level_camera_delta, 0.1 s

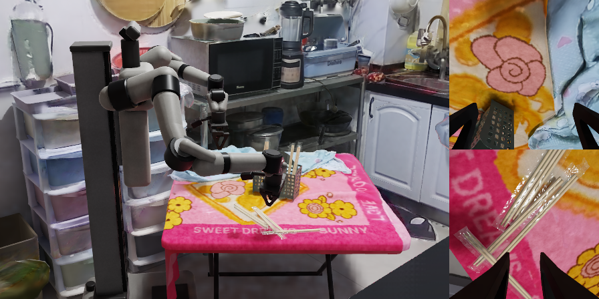R 156 766 1590, -5 95 30, 34 -27 90, 29. L -26 682 1942, -1 100 1, -16 -1 99, 89. Camera 871, 0 34 94, 100 0 0

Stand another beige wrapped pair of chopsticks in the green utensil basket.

R502502485492486490501 L500500500500500500499
